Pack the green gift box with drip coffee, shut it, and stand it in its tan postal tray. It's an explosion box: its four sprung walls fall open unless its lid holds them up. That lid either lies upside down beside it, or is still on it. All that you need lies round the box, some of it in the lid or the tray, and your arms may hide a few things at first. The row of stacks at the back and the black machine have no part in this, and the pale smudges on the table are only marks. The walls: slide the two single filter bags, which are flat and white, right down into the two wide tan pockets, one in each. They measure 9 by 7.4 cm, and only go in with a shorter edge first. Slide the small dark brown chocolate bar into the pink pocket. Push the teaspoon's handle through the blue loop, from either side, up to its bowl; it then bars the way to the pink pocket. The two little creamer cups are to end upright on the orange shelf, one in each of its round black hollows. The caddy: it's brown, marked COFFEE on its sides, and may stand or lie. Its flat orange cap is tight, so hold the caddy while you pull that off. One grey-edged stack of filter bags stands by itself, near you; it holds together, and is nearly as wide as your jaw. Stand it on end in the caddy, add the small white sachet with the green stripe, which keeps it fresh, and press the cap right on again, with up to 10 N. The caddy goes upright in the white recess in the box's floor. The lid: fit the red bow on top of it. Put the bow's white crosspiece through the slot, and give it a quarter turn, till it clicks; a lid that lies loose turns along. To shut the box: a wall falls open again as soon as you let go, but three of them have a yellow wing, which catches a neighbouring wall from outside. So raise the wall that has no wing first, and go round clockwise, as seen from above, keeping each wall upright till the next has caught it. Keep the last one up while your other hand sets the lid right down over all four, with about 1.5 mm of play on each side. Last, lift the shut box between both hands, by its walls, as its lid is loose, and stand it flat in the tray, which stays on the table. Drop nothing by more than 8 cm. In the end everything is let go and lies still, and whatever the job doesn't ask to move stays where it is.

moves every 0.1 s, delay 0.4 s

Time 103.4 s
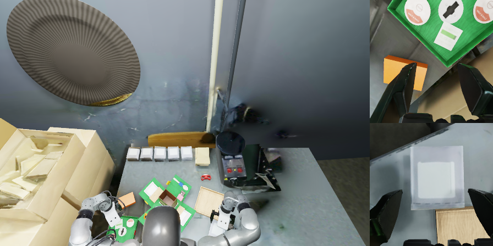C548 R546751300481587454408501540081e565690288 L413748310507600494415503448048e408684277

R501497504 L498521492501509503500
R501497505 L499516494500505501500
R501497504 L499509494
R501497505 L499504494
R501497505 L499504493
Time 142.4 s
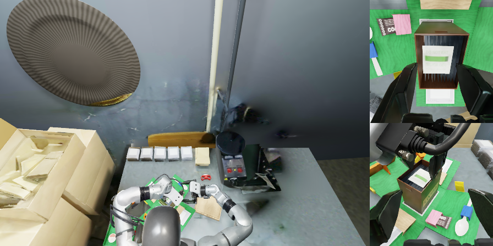C548 R496730337407535510508494600081e561698294 L479740332500600499438499422046e440683311

R497498496498499503500 L499492498
R498498496498499502500 L499500498
R498498496498499502500
R498498497
R498498497
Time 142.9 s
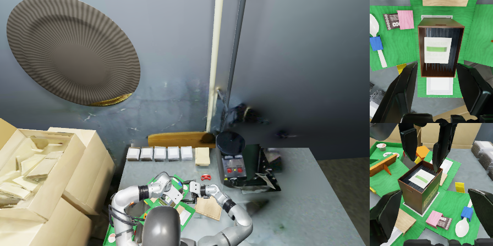C548 R496730336407535509508494600081e561698294 L479734333499600500438499421046e439680311

R498498497
R498498497
R498498497
R498498497
R498498498
R498498497
R499498498
R499499498
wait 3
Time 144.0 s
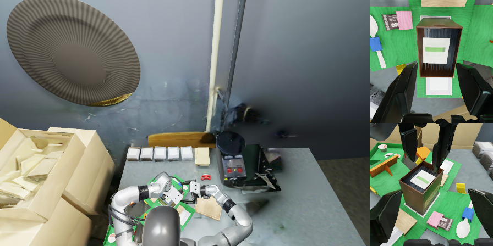C548 R495730336406534508507495600081e561698294 L479734333499600499438499421046e439680311

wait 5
L482496500498492499508
L465492500496484498508
L446490499495474497516
L440491497494470497513
L433498497495466496521
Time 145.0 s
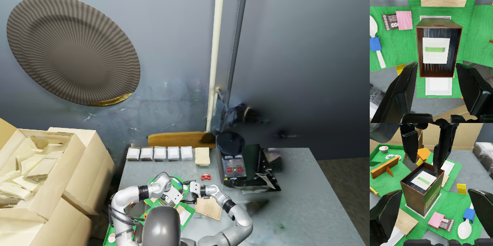C548 R495730336406533508507496600081e561698294 L477734333500600499440499420049e436680309

L432506498496465496515
L431519499499464497508
L434528501501465498500
L444536502502469499500
L452539503503473500500
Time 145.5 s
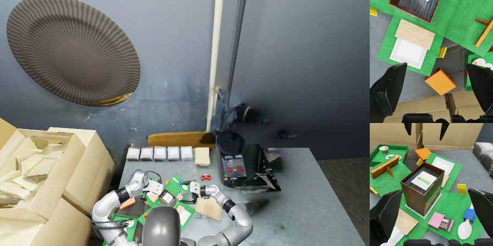C548 R495730336406533508507496600081e561698294 L444732334508599494492495400078e420681298

L461538503503479500500
L467535503503482501500
L479531503503488501500
L488529503502493500500
L495518502
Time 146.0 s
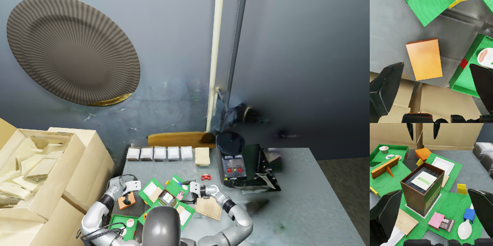C548 R495730336406533508507496600081e561698294 L423747334511599500532496405079e413686291

L497507502
L499501500
hold
hold
L499501499
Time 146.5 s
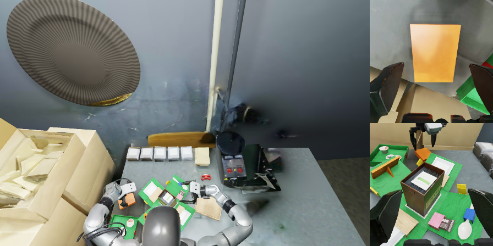C548 R495730336406533508507496600081e561698294 L417757335511599503543498410079e413691292

L498501499
L498501499
L499501499
L499501499
L499501499
L499501499
L499501499
L499507499
L499513499
L499511499
L500510500
L500510501
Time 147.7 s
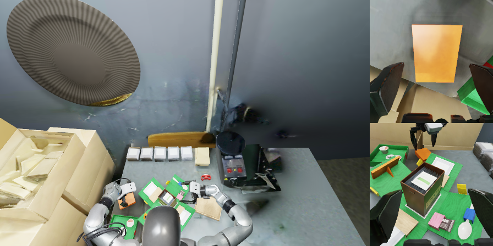C548 R495730336406533508507496600081e561698294 L417757335511599503543499410079e413692292

L500510500
L500506500
L500506500
L500507500
L500508500
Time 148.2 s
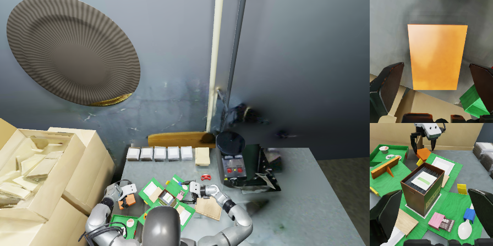C548 R495730336406533508507496600081e561698294 L417762335511599503543498410079e414694293

L500507500
L500506499
L500504499
L500503499
L500502500500501501460
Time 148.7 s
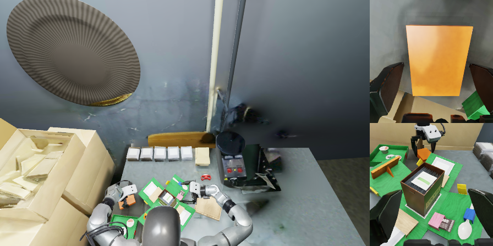C548 R495730336406533508507496600081e561698294 L417765335511599503543498410079e414695293

L500501499499501501460
L500501499499500501460
L500501499499500500460
L500501499500500500460
L500501500500501501460
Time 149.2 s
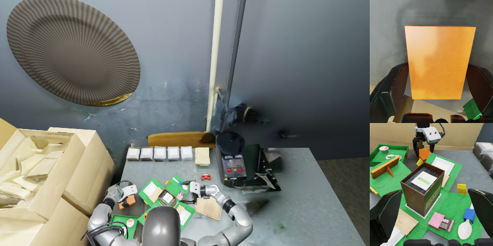C548 R495730336406533508507496600081e561698294 L417765335511599504543499410063e415696294

hold
hold
hold
hold
L500487499
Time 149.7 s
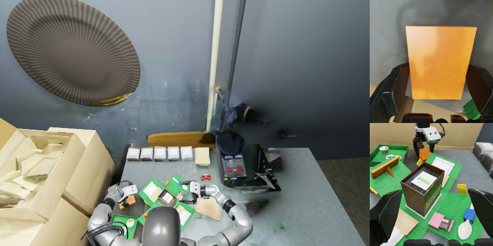C548 R495730336406533508507496600081e561698294 L417765335511599504542499409063e414695293

L500473499
L497459501502501496490
L492455502504501492490
L497445503508505490490
L504436506512508489490
L520434503515514493490
L535437500517519497490
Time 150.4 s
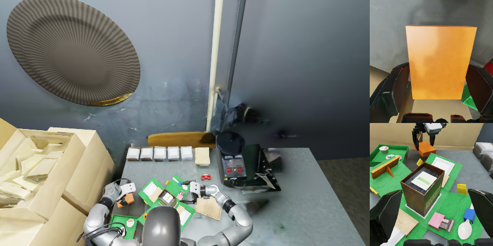C548 R495730336406533508507496600081e561698294 L415754335513599505543499410063e412690290

L552448496516524503490
L561458494515526508490
L568472492512527512490
L569481492511527514490
L570493492509528516490e514502541
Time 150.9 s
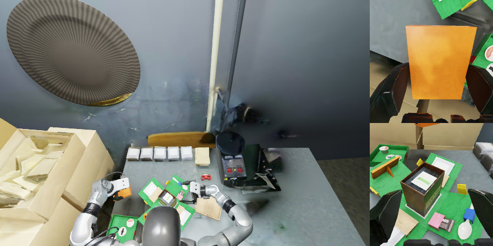C548 R495730336406533508507496600081e561698294 L424726336524594522525516404063e410681282

L569499493507528516490e524502553
L564506496506526514490
L556509499504524513490
L541519500499520511490
L532521503497517508490
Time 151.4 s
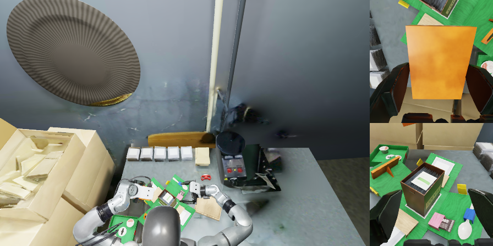C548 R495730336406533508507496600081e561698294 L457721330516596524474528408063e415679290

L520520505498511505490
L514521504498509503490
L506513504500504501490
L503505503
L501499502
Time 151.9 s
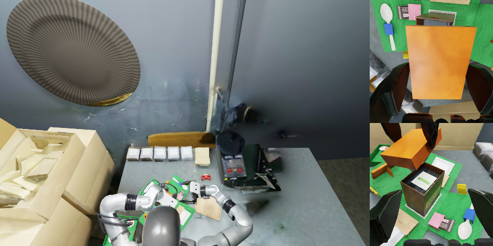C548 R495730336406533508507496600081e561698294 L477728328509598519441521422063e429680306

L502499501
L502499501
L501499502
L501498502
L501498502
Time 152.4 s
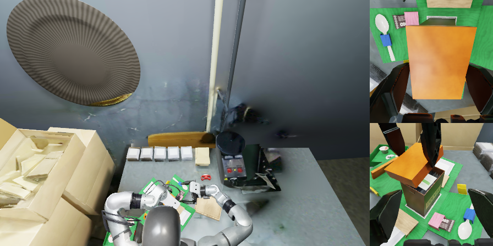C548 R495730336406533508507496600081e561698294 L478732329508598519439520424063e432683308

L501498502
L501498501
L501499501
L501498501
L501498501
L502503502
L502508503500500498490
L502510503
L501509502
L501507502
L501508501
L501505501
L501502501
L501500505
